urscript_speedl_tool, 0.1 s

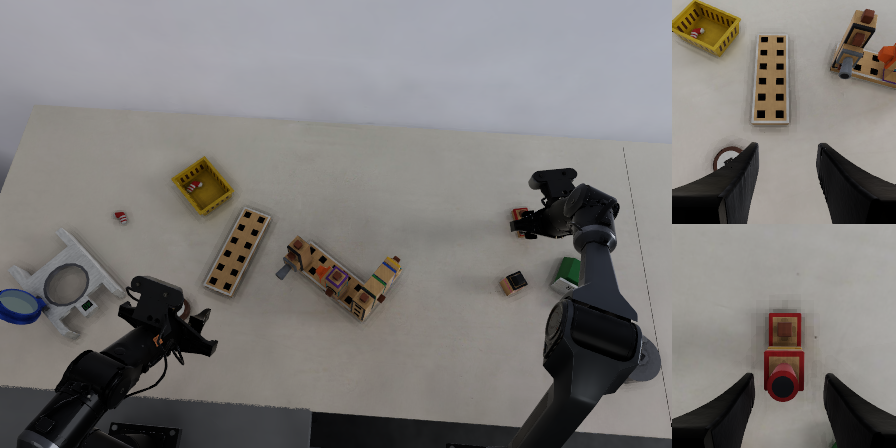R 421 909 378, -3 97 26, 99 0 11, 55. L -243 805 179, 23 79 57, 92 1 -39, 44. Camera 966, 0 92 39, 100 0 0

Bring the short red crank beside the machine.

speedl(in_tool([-0.007, 0.005, 0.029, 0.00, 0.00, 0.00]), a=5) # right
rq_move(113) # right
speedl(in_tool([0.000, 0.000, 0.000, 0.00, 0.00, 0.00]), a=5) # left
rq_move(142) # left
